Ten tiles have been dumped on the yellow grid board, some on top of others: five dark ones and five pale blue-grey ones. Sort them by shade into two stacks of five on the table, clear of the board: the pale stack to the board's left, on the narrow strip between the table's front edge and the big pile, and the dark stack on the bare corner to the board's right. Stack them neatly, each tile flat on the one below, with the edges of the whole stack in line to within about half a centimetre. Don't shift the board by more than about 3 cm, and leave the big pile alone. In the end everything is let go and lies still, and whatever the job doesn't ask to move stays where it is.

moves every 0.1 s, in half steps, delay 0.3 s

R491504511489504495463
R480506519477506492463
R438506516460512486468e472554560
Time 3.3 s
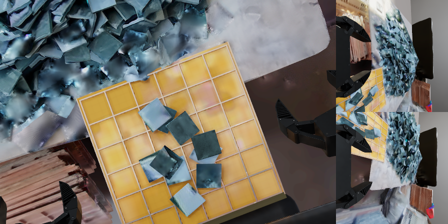C580 R559719302461560570587499549093e614637198 L448717260479556580597501525095e479634141

R408522500445518477482e421586591
R378530473438514476495e359594596
R366534456436516477500e345584616
R368540437445512481500e393556618
R384550427454508481500e434534610
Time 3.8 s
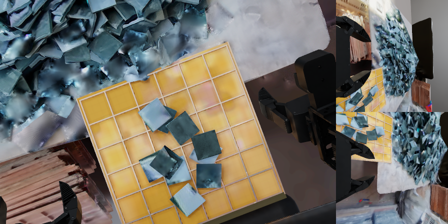C580 R548727300480586546593501538059e605645209 L448717260479556580597501525095e479634141

R413560412465504484500e462516564
R433560410478502490500e476506529
R468544430489500495500
R491526456
R501512483
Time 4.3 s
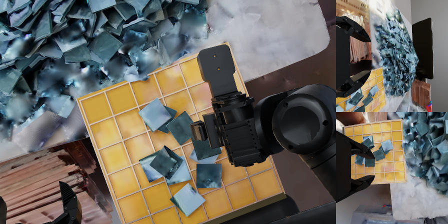C580 R523739282495599516596501529058e587655226 L448717260479556580597501525095e479634141

R502506490e516500508
Re515500511
hold
hold
hold
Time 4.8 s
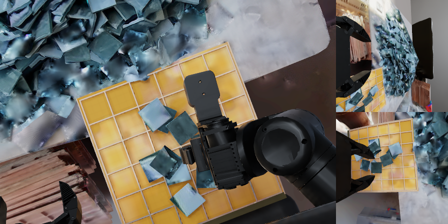C580 R522742276495599514596501529058e587655226 L448717260479556580597501525095e479634141

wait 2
R499514502
R498528504500502500500
R501534503 Le467496496
R501534503e518502537 Le460494495
R501524503e523502541
R505518504
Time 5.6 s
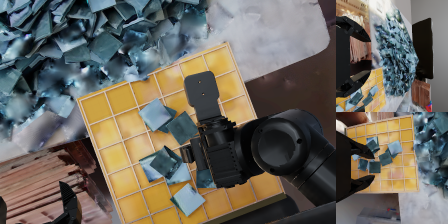C580 R522747277495599514596501528058e588655230 L448717259478557580597501526095e478634141

R498508499500500500482
R500504500500500500482 Le468496498
R499500502500500500486e514500522 Le468496498
R500500500500500500495e515498520
R505488503501498498495 L505506513490494493463
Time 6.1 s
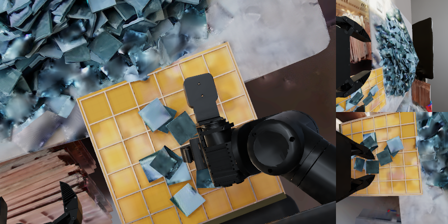C580 R522750277496599514596500528046e590655234 L448717259478556580597501526095e474634141

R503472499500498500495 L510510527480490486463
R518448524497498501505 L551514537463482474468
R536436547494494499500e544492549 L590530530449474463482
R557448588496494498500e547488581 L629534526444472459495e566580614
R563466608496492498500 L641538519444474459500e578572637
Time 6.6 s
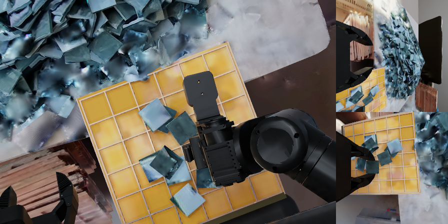C580 R523745278495599512596501530046e594655239 L451722261479571567594497533063e475638148

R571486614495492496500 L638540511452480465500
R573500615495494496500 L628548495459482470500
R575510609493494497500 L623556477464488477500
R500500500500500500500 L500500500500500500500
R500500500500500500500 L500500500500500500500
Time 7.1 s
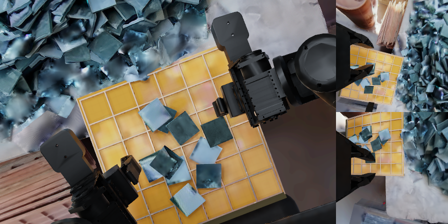C580 R540738304496600505593502537042e601651255 L488734262500598520579488560059e488652170

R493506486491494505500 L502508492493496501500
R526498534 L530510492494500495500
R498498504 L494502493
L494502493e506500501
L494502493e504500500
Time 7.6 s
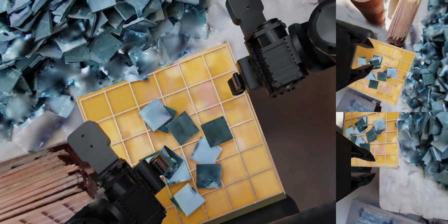C580 R542739307496600505592502538042e601649262 L493735262503598518577486562059e487653174

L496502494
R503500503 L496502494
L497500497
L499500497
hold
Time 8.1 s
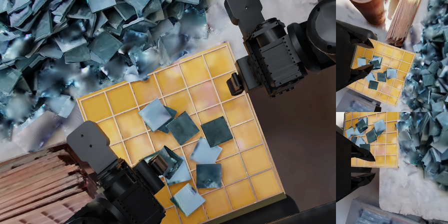C580 R542739306496600504592502538042e601649262 L492736262502598518577487562059e487653174

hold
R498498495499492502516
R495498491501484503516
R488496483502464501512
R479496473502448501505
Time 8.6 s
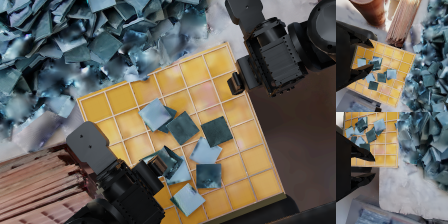C580 R542739306496600504591503541048e602648264 L492736262502598517577488562059e487653174

R475494469502436501500
R476494465502430501500
R476494465502428501500e505462566
R477496463502428501500e500458568
R476498465504428502500
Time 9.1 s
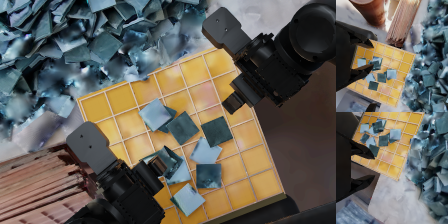C580 R538738299493600502564503577056e603644271 L492736262502598517577488562059e487653174

R475498462504430502500
R476502461502430501500
R478504461502428501500
R482508467502434501500
R481514469502438501500
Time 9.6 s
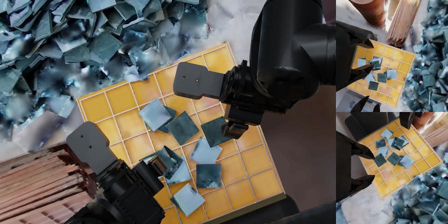C580 R531739289491600498500502600056e599634287 L492736262502598517578488562059e487653174

R490514482503458499500
R496512489503474499500
R499506497500488500500
hold
hold
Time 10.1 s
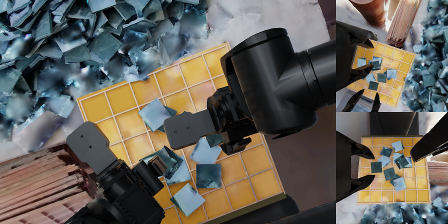C580 R528742284492600496462501593056e593629295 L492736262502598517578488562059e487653174

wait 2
R497514501
R497530501499500497500
R499536497 Le469502497
R498536495497500497500 Le459504494
R500526496 L496502500
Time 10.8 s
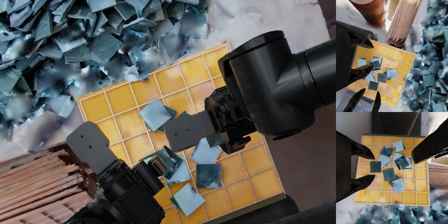C580 R528745285493600496461501592056e591629295 L492736261502598517577488562059e486653174

R499516497
R500508496500500500484 Le459502499
R500504496500498500484 Le446502497
R499502497500498500487 L495502497
R499502497500500500495
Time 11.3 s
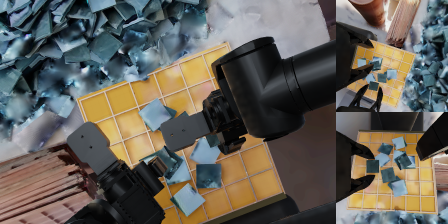C580 R528750285494600495462503592054e588631293 L492735262502598518577487562059e482653173

R499492497499500502495
R500484500499500502495
R506464511500520500505
R512448523501538498500 Le453500501
R517448541501552498500 Le448498503
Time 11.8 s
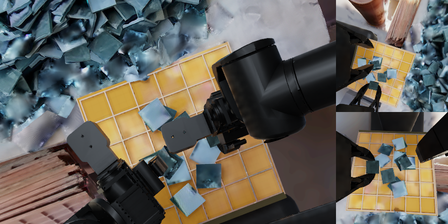C580 R528748285494600494463503593046e591631293 L492736262502598517578488562059e476654173

R525456551498558499500 L496502498
R533470563498562499500 L504500500
R537480568499562497500
R542494568499562497500 Le462498502
R546500567499564497500 Le459498503
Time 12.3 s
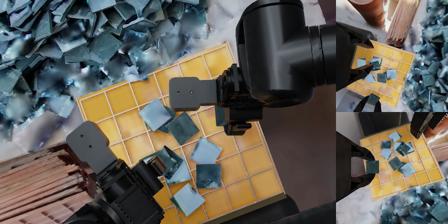C580 R535737297494600497511503599046e599632289 L492736262501598518578488562059e471653174

R550508563500564496500 L496502498
R550512563500562496500
R547516555496562498500 L505500513
R551518556498564499500 L508498530e482508536
R552522546499558497500 L515498573498502499500e487516580
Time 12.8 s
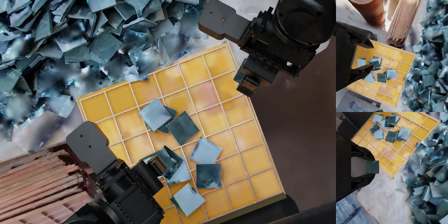C580 R545738312496600500557502582046e604636283 L491736262501598518578488562059e468654177

R552524535499552497500e507506490 L520500601495506502500
R536518518498538499500e507502494 L523504618496504500500
R530512512499524497500 L523510618496504500500
R514504504500510500500 L511520578e485492599
R504502500 L505520546e473490564
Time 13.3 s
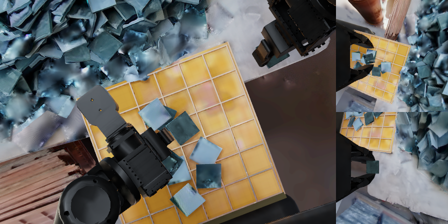C580 R557743323498600500588502547046e605639280 L497736280502599514579489560059e468656192

L490518513
L490508502
L491502500
L492504498
L494502499
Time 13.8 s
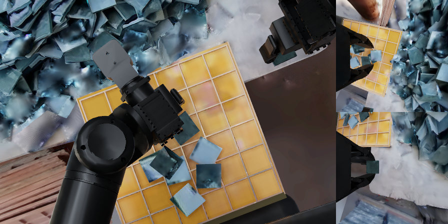C580 R558743323498600500590502543046e605639279 L499739291503599513580490559059e468655209

hold
hold
hold
hold
R496510509 L501514503497500503500
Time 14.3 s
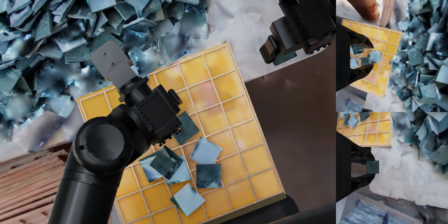C580 R559744323498600500590502543046e604639280 L498740291501599512580492560059e468655210

R492520516 L502530505495500506500
R489524515 L506532507497500505500
R491524509497500501500 L506530505498500504500e493492530
R497518503497500501507 L503524503e484492526
R499510502 L495516502
R496506498500498500514 L496508500499500502483
R496502498500498500506 L498504499500500500483
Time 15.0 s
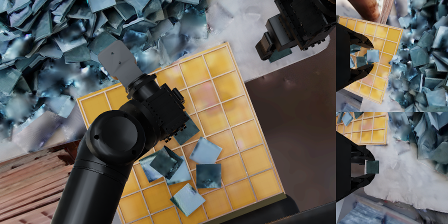C580 R558749326497600500591503542046e601639282 L499747292498599510580495560059e468654214

R496500498500500500510 L502500501500500500487e484494510
R496498498500500500505 L502500501500500500495e482494511
R493484497 L494486499499502502495
R490472493 L493474497499502502495
R472460470504496502500 L472454489498506499505
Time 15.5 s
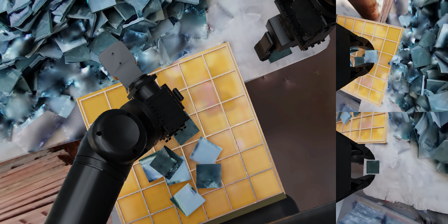C580 R558749326498600500590502543056e601639281 L499748292498599510580495560047e464653215

R452454447506492505500 L446442479496512498500
R424462421509488509500 L406452479496516500500e408478484
R418472416511488509500 L393468479496518500500e403468491
R406484406508488510500 L379486480496518500500
R406490406508488510500 L384498480496518500500
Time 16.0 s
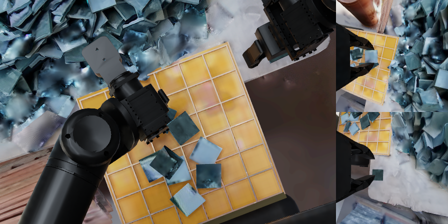C580 R548740318495600505588502547057e604642275 L488738288499600507584497554047e454651213

R406498406509486509500 L378508479495516502500
R407502405509486509500e467532438 L380514478494516499500
R410510413509488509500e462528443 L388522481493514501500
R419516419507490508500 L398526482495514502500
R445518446505492504500 L433524487496510500500
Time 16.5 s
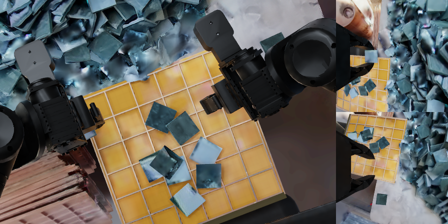C580 R524737296486598514582504557057e602649262 L458738283501600503592498538047e436643212

R468520465501494503500 L458520492
R492514490 L488510497
R496504494
hold
hold
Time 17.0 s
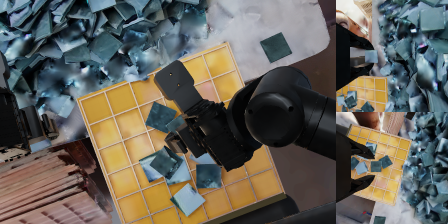C580 R512741285481597517579504561057e596653255 L442743280500600500595500532047e430638216

hold
hold
hold
hold
hold
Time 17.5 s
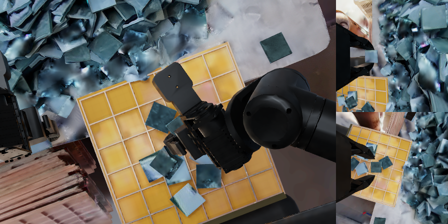C580 R512741285481597517579504561057e595653255 L443743280500600500595500532047e430638216

hold
R499516502 L496512509
R496530505 L492522516503502499500
R496534505 L494524517
R494532504 L499522513
R497524503 L502516505500498500507
R497516501 L504512502
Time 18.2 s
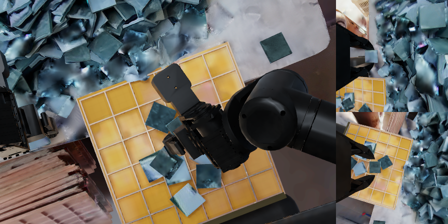C580 R511746285481597517579504561057e594653255 L441746282500600501595499531047e431637218

R498508504500500500483 L503508499500500500514
R499504502500500500483 L504504500500502500506
R499500502502500501487 L504502500500500500511
R500500500502500501495e507496514 L504500500500500500506
R504486500500500500495e516494514 L510486498504502500500
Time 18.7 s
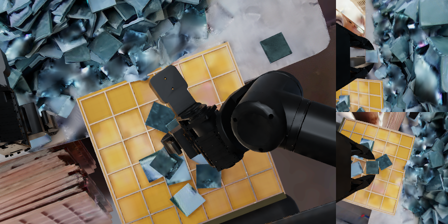C580 R511750286482597517579504561046e592653256 L441749283500600502595499532054e432638220

R514472502500500500495 L516474494508504502500
R536452517496506498505 L544466476522520510500
R562442528492508494500 L579464462536536517500
R584450561493512492500 L619476438525548512500
R593464576490512493500 L632486428510550507500
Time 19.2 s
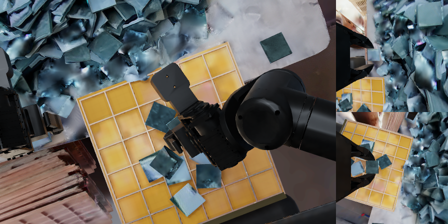C580 R515743287483597515580504560046e597651259 L446743282494599515597502523058e430638212

R601482586491514491500 L629490438506550507500
R600490594493514490500 L626498437506552507500e525522479
R600502588491514491500 L629506436504552506500e534526483
R600508590489514491500 L633506436505550504500
R591516584491512491500e498476547 L630510437505550503500
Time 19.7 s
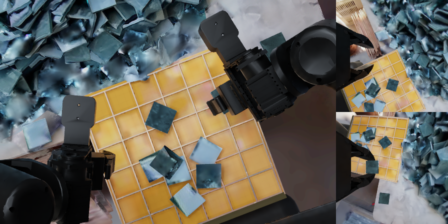C580 R539737305491599507586504551046e606645267 L476740268495596529597511479058e431641199

R580518579493512492500e490478546 L629516436505550503500
R555520552494510493500 L617520441493548510500
R533518533498506495500 L606522447481544518500
R511512509 L559512481489524510500
R501504503 L517504497497506503500
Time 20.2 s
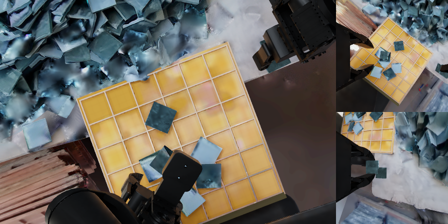C580 R557741322498600501590501543046e607641276 L504743253502595530580516442058e439647200

L491504500e503502493
hold
hold
L504498500
hold
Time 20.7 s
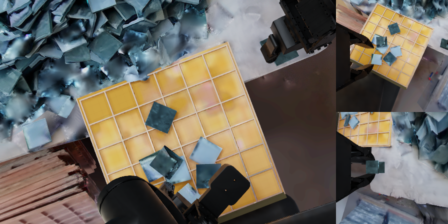C580 R559742323499600500591501542046e605640278 L511745251500597525573517434058e448651205

hold
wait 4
R498510510 L506518501496504500500
R493520519501498503500 L513534501492506503500
R491522516 L509538504491506505500
R494522508502500501500 L506534501491506505500
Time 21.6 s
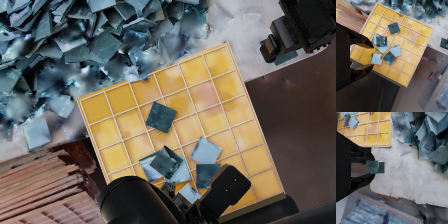C580 R559744325498600500591501542046e604640279 L513747251501597523572515432058e450651207

R495518502502500501508 L498530504494504504500
R496512498 L498526504
R496506498500498500514 L498518504
R496502500500500500506 L499512502
R496500500499500502509 L499506502500500500483
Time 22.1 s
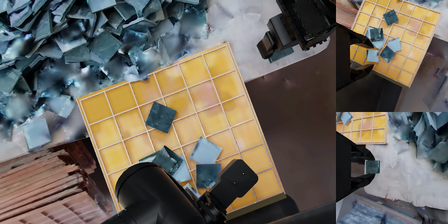C580 R558748326497600502590502543047e602639281 L514754251499598517569513429058e455652212

R496498498499500502505 L497504501500500500483
R495488496 L499502502500500500487
R496478494 L499502502500500500494
R477468474500494500500 L496486500500500500495
R461460456500488500500 L494470499500498500495
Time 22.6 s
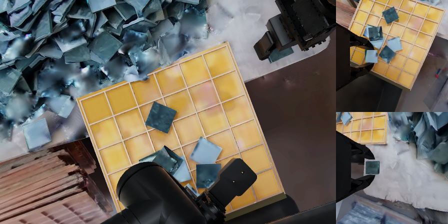C580 R557746326497600502590502543057e602640280 L514755251499598517569513429047e455652212

R441466436499484502500 L466446522497480497506
R433474430502484501500 L441432541494462495500
R424482421499484502500 L408442572495452496500
R426486422499484502500 L399458581496448494500
R428490423499482502500 L378474583495446496500
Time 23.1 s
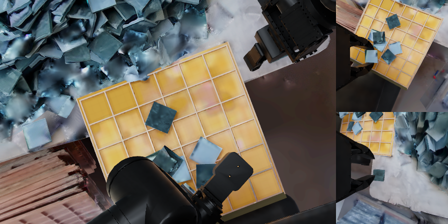C580 R548739316498600503586500551058e603642275 L509745255499599515578510438047e451651211

R427494418499482502500 L375484581494446495500e460476521
R428498421499482502500 L369494574493446497500e459474527
R427500420499482502500 L362496575495448497500
R428500421500482500500 L360504555493448497500
R428502421500482500500e459510488 L357508544493446497500
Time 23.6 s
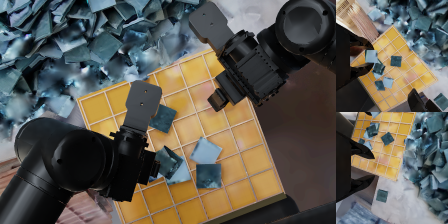C580 R530737297497600503578500563058e596648268 L482739274500600508598501480047e443647211

R428506421500482500500e457506493 L365512517493450497500
R430508426500484500500 L374512497495454497500
R437512431500484500500 L412512486496468498500
R443516437500486500500 L446508484498480499500
R462516458500490500500 L481504489499492497500
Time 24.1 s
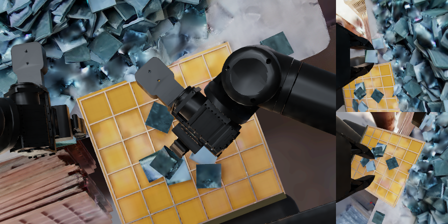C580 R511738276497600503567500575058e584651264 L447741281502600502597498526047e436642214

R476516476500494500500 L489502495
R492510494e492494514 L494500499
R494502495e498494514 L496500500
L496500500
L496500500
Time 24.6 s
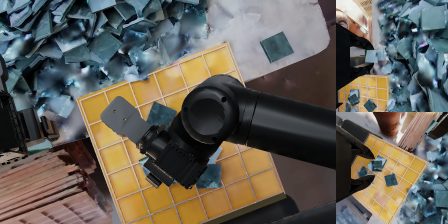C580 R503741268497600503562500578058e577652262 L443742280503600502595497531047e433641213

L496500500
hold
hold
hold
hold
R500516500 L495510511500498500500
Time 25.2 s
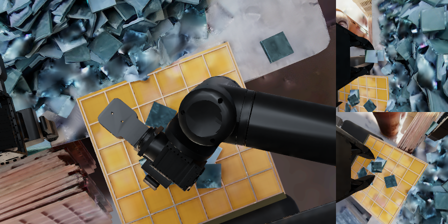C580 R503741269497600503562499579058e576651263 L443742280503600502595497531047e434641214

R500532500 L492522523499496497500
R499536497 L496524522
R495534496 L498522519
R496524498e490494513 L500516509
R496516498e492494516 L505510504
R499508502499498502483 L505506503501500498514
R502504501497498501483 L506504501501500498506
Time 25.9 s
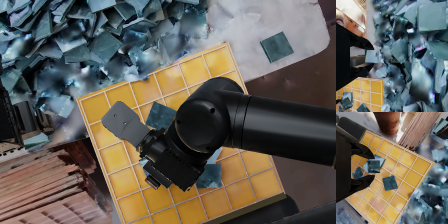C580 R504749269497600503562499578058e575651264 L441747283504600501594496533047e435640219

R500500500500500500486 L504500502500500500511
R496498498500500500494 L504498502500500500506
R499484497500500500495 L507488499
R503470499499500502495 L510476498
R528452526499508502505e548494520 L534466489
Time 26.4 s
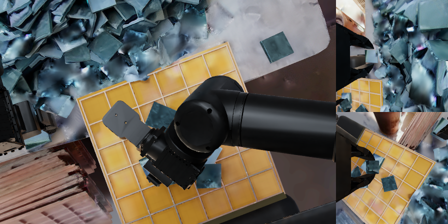C580 R504750270497600503562499579046e577649267 L441747284504600501594496533057e435641218

R552440550498516499500e569490527 L557460482502498501500
R572450579500520500500 L587470474503496499500
R580460590499520502500 L596480469503494499500
R594476594500522500500 L605490467501494498500
R591484595500522500500 L610494471501494498500
